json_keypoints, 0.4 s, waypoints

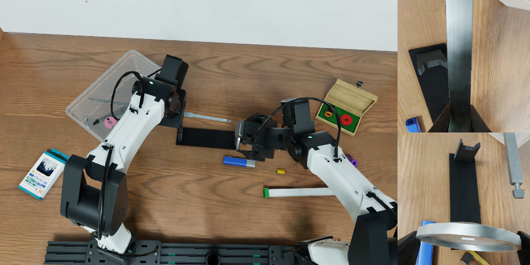R 314 -67 151, 30 68 -67, 94 -10 31, 76. L 378 124 164, 33 -10 -94, 93 -13 34, 14. Camera -23 57 933, 41 0 -91, 4 -100 2
{"right": {"points": [278.1, -148.7, 231.9, 268.6, -62.2, 136.3, 359.1, -72.2, 166.5]}, "left": {"points": [339.0, 136.8, 276.9, 393.8, 122.2, 169.8, 362.2, 126.7, 158.3]}}

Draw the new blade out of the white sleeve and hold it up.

{"right": {"points": [281.1, -149.1, 236.1, 296.7, -66.3, 146.3, 348.1, -74.2, 164.9]}, "left": {"points": [339.0, 136.8, 276.9, 387.3, 123.1, 167.5, 368.7, 125.8, 160.7]}}
